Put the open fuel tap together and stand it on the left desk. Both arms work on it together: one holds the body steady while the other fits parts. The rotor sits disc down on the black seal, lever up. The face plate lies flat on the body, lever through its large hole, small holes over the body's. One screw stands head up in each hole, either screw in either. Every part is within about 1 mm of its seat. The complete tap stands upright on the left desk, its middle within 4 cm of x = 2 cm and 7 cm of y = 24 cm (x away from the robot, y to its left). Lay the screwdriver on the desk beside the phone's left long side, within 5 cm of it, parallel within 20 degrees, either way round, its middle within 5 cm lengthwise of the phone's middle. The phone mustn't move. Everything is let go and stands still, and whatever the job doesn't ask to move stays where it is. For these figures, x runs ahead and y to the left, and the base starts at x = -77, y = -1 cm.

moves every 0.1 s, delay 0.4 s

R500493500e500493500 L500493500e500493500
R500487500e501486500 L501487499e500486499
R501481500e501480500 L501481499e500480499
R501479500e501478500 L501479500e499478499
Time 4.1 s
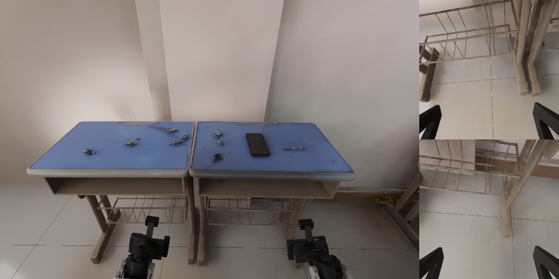C533 R589689366507562578599487501089e581657215 L450688370495561579599514495089e453657218 E500533

R500478499e500478500 L501478500e499478500
R500478499e500478500 L501478499e500478499
R500478500e501478500 L500478499e500478499
R500478500e501477500 L500478500e500477499
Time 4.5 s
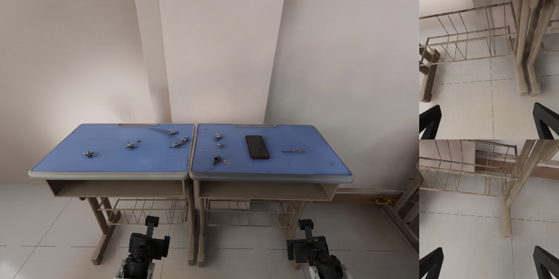C533 R586682361507562578599487501089e578651210 L447682365495561579599514495089e450651213 E500533

R501478500e501477500 L501478500e500477500
R500478500e500477500 L501478499e500477499
R501478500e501478500 L501478499e499478499
R500478499e501478500 L501479499e499478499
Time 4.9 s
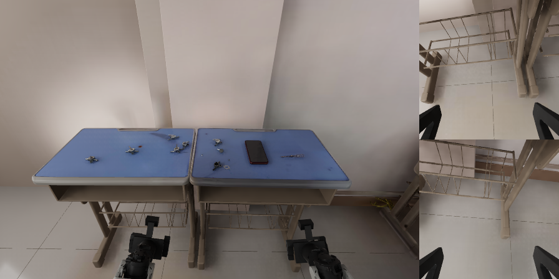C533 R583689364507562578599487502089e575658213 L443689367495561579599514495089e447658215 E500533

R501479499e501478500 L501478500e500478500
R501478500e500477500 L501478500e500477500
R500478500e500477500 L501479499e500477499
R500478500e500477500 L500478499e499477499
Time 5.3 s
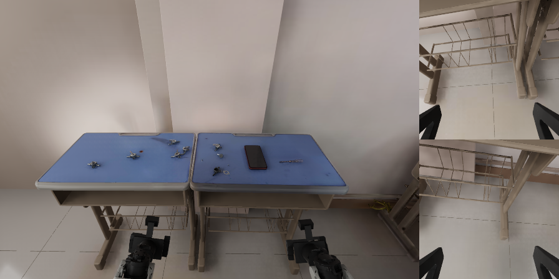C533 R587691365508562578599487500089e578660214 L448691370496561579599514494089e450660218 E500533

R500478500e501478500 L500478499e500478499
R500478500e501478500 L500479499e500478499
R500478499e501477500 L501478500e500478500
R500478499e500477500 L501478500e499477500
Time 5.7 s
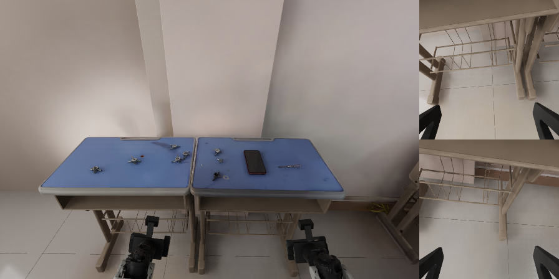C533 R587688362507562578599487501089e579657211 L448688367495561579599514495089e451657215 E500533

R500479500e500477500 L501478499e499477499
R500478500e501477500 L500478499e500477499
R500478500e501478500 L500479499e500478499
R500478500e501478500 L501479500e500478500
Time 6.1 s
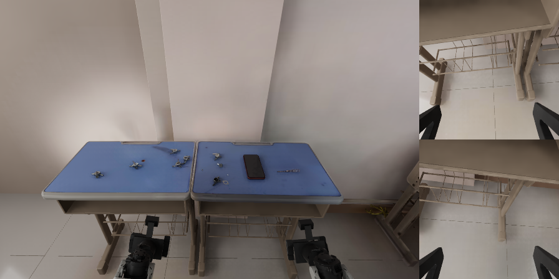C533 R586690361506562578599487502089e580659210 L447690364494561579599514496089e452659212 E500533

R500479499e500478500 L501478500e500478500
R500478499e500477500 L501478499e500477499
R500478500e500477500 L501479499e499477499
R501478500e501477500 L501479499e499477499
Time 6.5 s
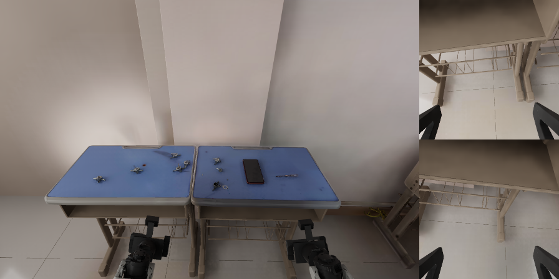C533 R586685366506562578599487503089e579654215 L446685368494561579599514497089e452654216 E500533

R501478500e501478500 L501478500e500478500
R500479499e501478500 L501478500e500478500
R500479500e501478500 L500479499e500478499
R500478500e500477500 L500479499e500477499
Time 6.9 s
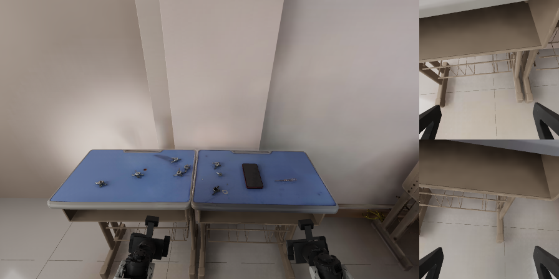C533 R580688365507562578599487501089e572656214 L441687369495561579599514495089e444656217 E500533

R500478500e500477500 L501479499e500477499
R500478499e500477500 L501478500e499477500
R500478500e501478500 L501478500e499478500
R500478500e501478500 L500478499e500478499
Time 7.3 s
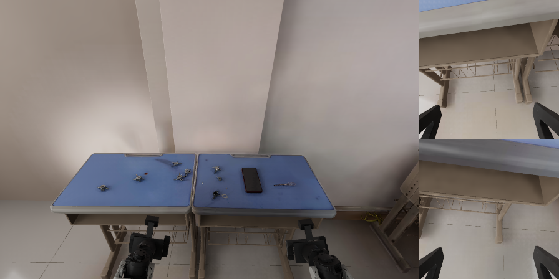C533 R586686364507562578599487502089e578655213 L446686368495561579599514496089e451655216 E500533

R501478500e501478500 L501478499e500478499
R501478499e501477500 L501479499e500477499
R500479499e500477500 L501478500e500477500
R500479500e500477500 L501478500e500477500
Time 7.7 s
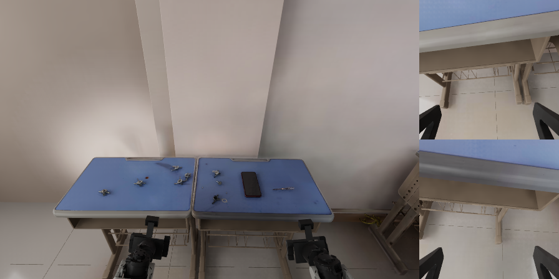C532 R586683365507562578599487501089e577652214 L446683369495561579599514495089e450652217 E500533

R500478500e501478500 L501478499e500478499
R500478500e501478500 L500478500e499478499
R500478500e501478500 L500479499e499478499
R500478500e500477500 L501479499e500477499
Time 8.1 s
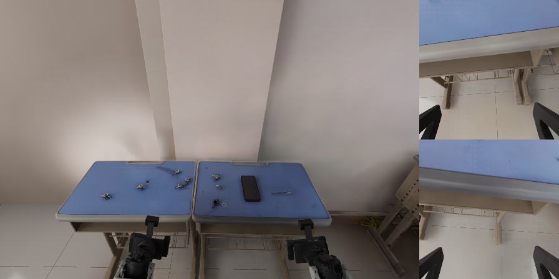C533 R588686362506562578599487502089e581655211 L448686365494561579599514496089e454655213 E500533

R500478499e500477500 L501479499e500477499
R500478499e501477500 L501478500e500477499
R501478500e501478500 L501478500e500478499
R501478500e501478500 L500478499e500478499
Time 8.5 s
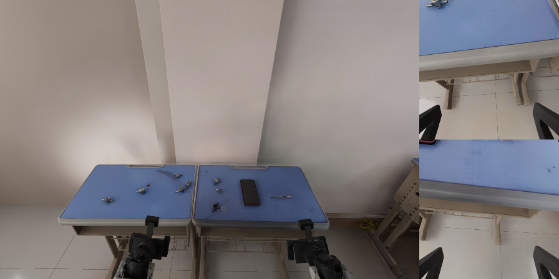C533 R586685361507562578599487501089e577653210 L446684365495560579599514495089e450653213 E500533

R500478500e500478500 L500478499e499478499
R500479499e500477500 L501479499e499477499
R500478500e500477500 L501478500e500477500
R500478500e501477500 L501478500e500477499
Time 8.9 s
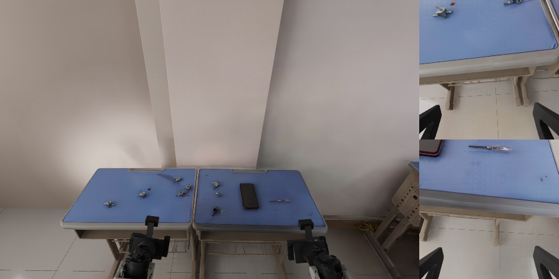C533 R587686363506562578599487502089e579654212 L447685366494560579599514496089e452654214 E500533

R500478500e501477500 L501478499e500478499
R500478499e501478500 L500478499e500478499
R500478499e500478500 L500479499e499478499
R500479500e500477500 L501479500e499477499
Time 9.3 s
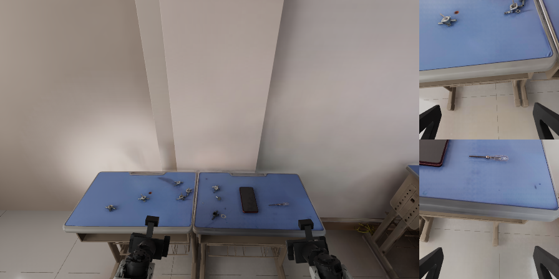C534 R588687361507562578599487501089e580655210 L449686365495560579599514495089e452655213 E500533

R500478500e501477500 L501479500e500477499
R501484500e501483500 L501484499e500483499
R501491500e501491500 L501491499e500491499
R500497500e500496500 L500497499e500496499
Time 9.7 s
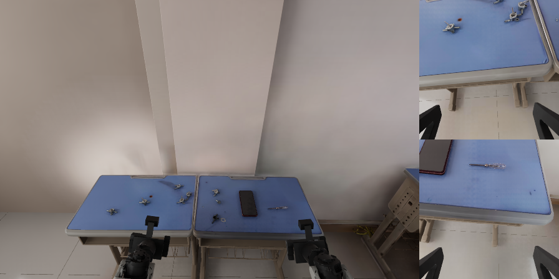C534 R587689360508562578599487501089e577658209 L447688365495560579599514495089e450658213 E500533

Re500498500 Le500498499
Re501498499 Le500498500
Re501498500 Le499498500
hold
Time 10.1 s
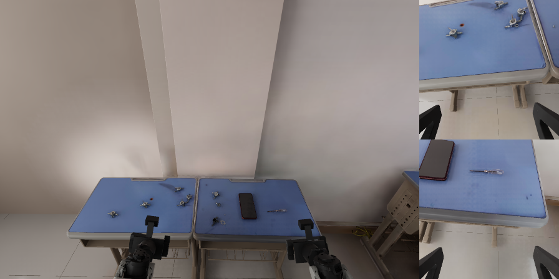C533 R587689364507562578599487502089e579658213 L448689367495560580599514496089e452658215 E500533

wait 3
R500492499e500492500 L500492500e500492500
R500485500e500485500 L500485501e500485500
R500480500e500480500 L500480500e500480500
R500478500e500478500 L500478500e500478500
R500477500e500477500 L500478500e500477500
R500477500e500477500 L500477500e500477500
R500477500e500478500 L500478500e500477500
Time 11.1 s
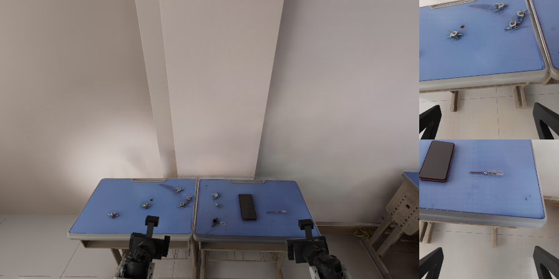C533 R588686365507562578599487502089e581655214 L449686368495560580599514496089e453655216 E500533

R500478500e500478500 L500478500e500478500
R500478500e500478500 L500478500e500478500
R500478500e500478500 L500478500e500478500
R500478500e500477500 L500478500e500477500
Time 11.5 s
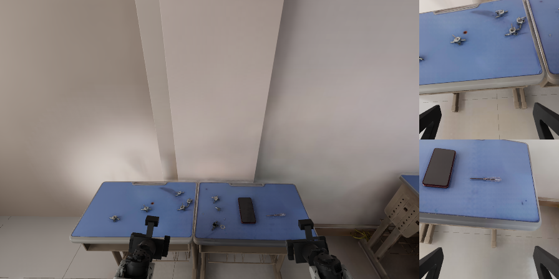C533 R588686363507562578599487502089e580655212 L449685366495560580599514496089e453655214 E500533

R500477500e500477500 L500478500e500477500
R500477500e500477500 L500478500e499477500
R500478500e500478500 L500478500e500478500
R500478500e500478500 L500478500e500478500
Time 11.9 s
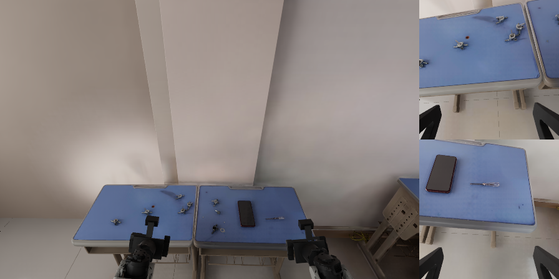C533 R585687364506562578599487502089e578656212 L446686366494560579599514496089e451656215 E500533

R500480500e500480500 L501481500e500480500
R500487500e500487500 L500487500e500487500
R500493500e500493500 L499494499e500493500
R500497500e500497500 L500498500e500497500
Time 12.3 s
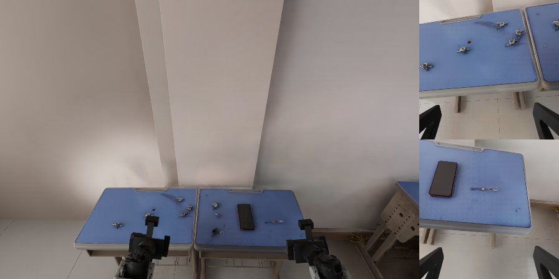C533 R587687365507562578599487501089e578656213 L448686369495560580599514495089e451656217 E500533

Re500498500 Le500498500
Re500499500 Le500499500
hold
hold
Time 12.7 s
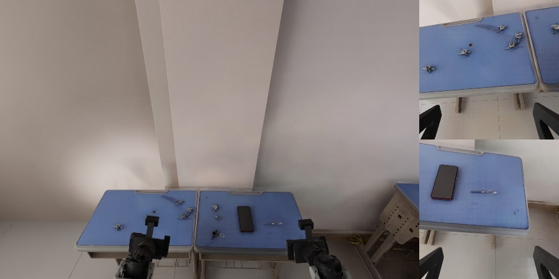C533 R588689365506562578599487502089e581658214 L448689368494560579599514496089e454658216 E500533

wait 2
B505502503
B509503506
B514505508
B518507508
B519508508
B519508508
B519508508
B519508509
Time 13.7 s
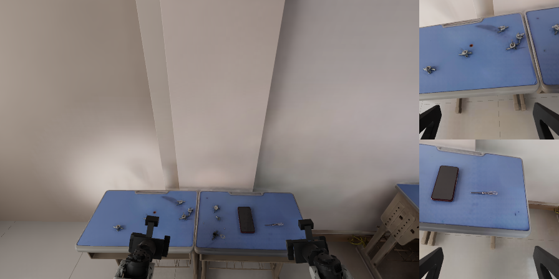C533 R587689367506562578599487503089e581658215 L447689369494560579599514497089e453658217 E500533

B519508509
B519508508
B519508508
B519508508
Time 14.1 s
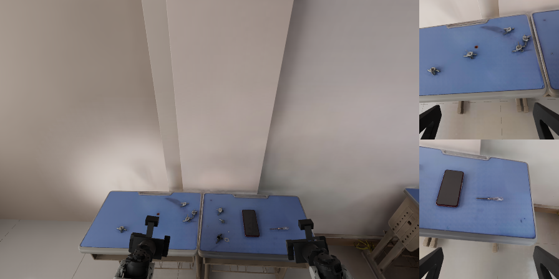C533 R585689365506562578599487502089e578658214 L446688368494560579599514496089e451658216 E500533

B519508508
B519508509
B519508509
B519508508
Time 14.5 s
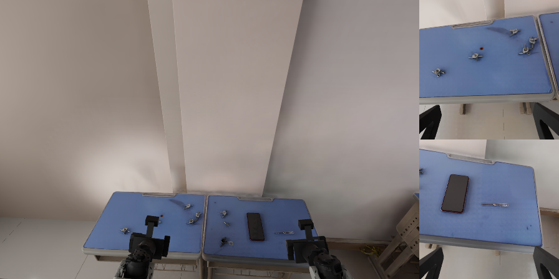C533 R588687364506562578599487502089e581656213 L449686366494560579599514496089e454656214 E500533

B519508508
B519508508
B519508508
B519508509
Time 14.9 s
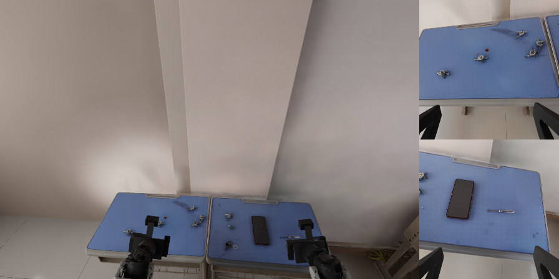C532 R586687364506562578599487502089e579656213 L446686367494560579599514496089e451656215 E500533

B519508509
B519508508
B519508508
B519508508
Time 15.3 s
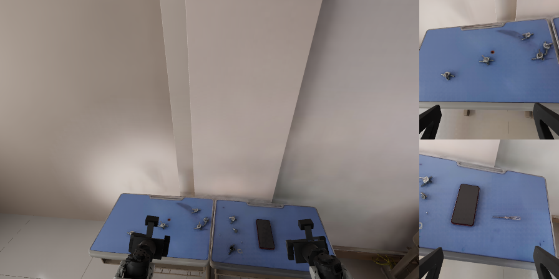C533 R589689369506562578599487502089e582658218 L449688371494560579599514496089e454658220 E500533

B519508508
B519507508
B519507508
B519507509
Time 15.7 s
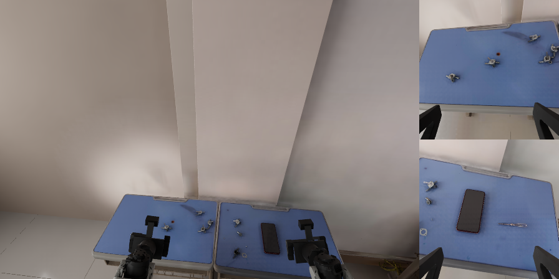C533 R587688365506562578599487502089e580657214 L448688367494560579599514496089e453657215 E500533

B519508509
B519508509
B519508508
B519508508
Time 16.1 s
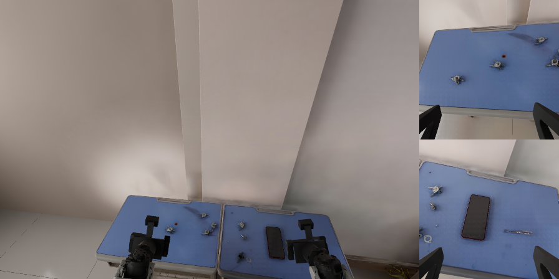C533 R584689362508562578599487500089e573658211 L444688368496560580599514494089e446658216 E500533

B519508508
B520508508
B520508508
B520508508
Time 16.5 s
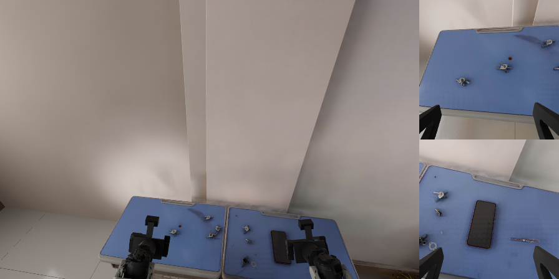C533 R587689366506562578599487503089e581658215 L447688368494560579599514497089e454658216 E500533

B519508509
B519508509
B519508509
B519507508
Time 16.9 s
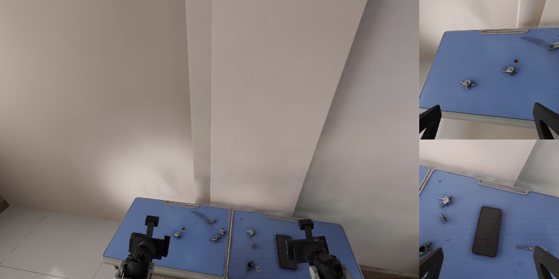C533 R587688365505562578599487503089e582657214 L447687366493560579599514497089e454657214 E500533

B519507508
B519507508
B519508508
B519508508
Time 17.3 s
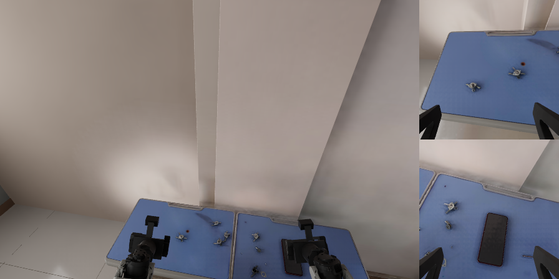C533 R585687366506562578599487502089e578656215 L445686369494560579599514496089e451656217 E500533

B519508508
B519508509
B519508509
B520508508
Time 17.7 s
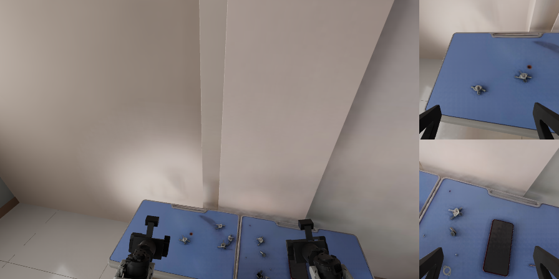C533 R587688366507562578599487501089e579656215 L448687370495560580599514495089e452657218 E500533

B520508508
B520507508
B519507508
B519507509
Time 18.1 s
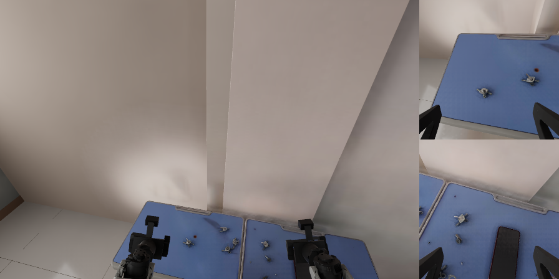C533 R586691364506562578599487502089e579660213 L446690367494560579599514496089e452660215 E500533

B519508508
B519508508
B519508508
B519508508
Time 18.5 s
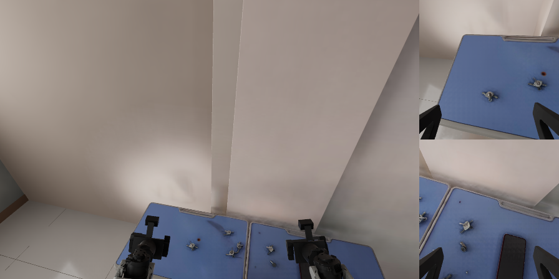C533 R583686371506562578599487502089e576655220 L444685374494560579599514496089e449655222 E500533

B519508509
B520508509
B520507508
B520507508
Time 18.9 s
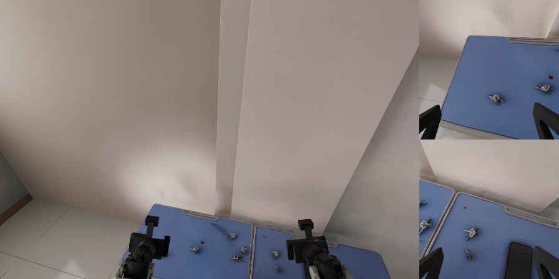C532 R586685368505562578599487504089e581653216 L447684368493560579599514498089e454653216 E500533

B519507508
B519508509
B519508509
B519508508
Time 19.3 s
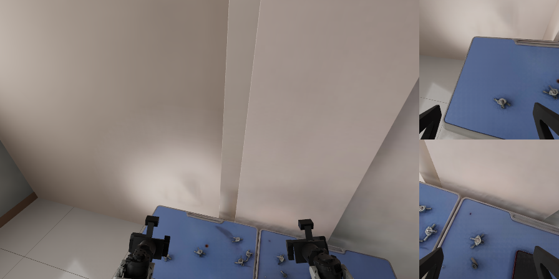C533 R587686367506562578599487503089e580655215 L447685369494560579599514496089e453655217 E500533

B520508508
B520507508
B520507508
B519507508
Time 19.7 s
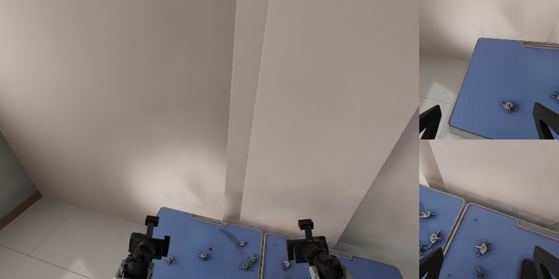C534 R586691364507562578599487502089e578659213 L446690367495560580599514496089e451659215 E500533

B519507508
B519508509
B519508509
B519508508
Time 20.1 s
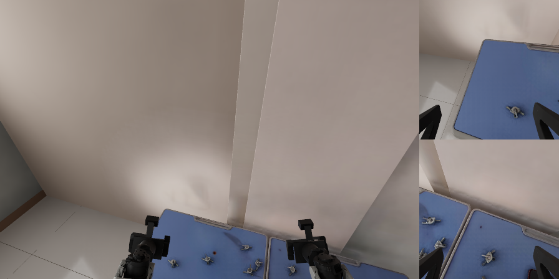C533 R588689365506562578599487502089e581658214 L448688368494560579599514496089e454658216 E500533

B520508508
B520507508
B520507508
B519507509
